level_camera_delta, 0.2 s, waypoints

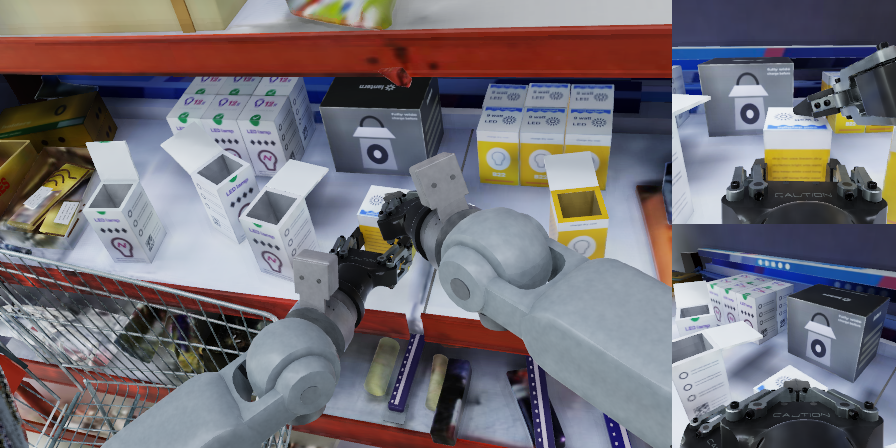R -49 597 655, -34 43 84, 93 0 38, 0. L -52 655 655, 36 27 89, 93 0 -38, 54. Camera 704, -14 69 71, 98 19 0

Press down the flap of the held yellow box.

R502506499499500499501 L500501500500500500534
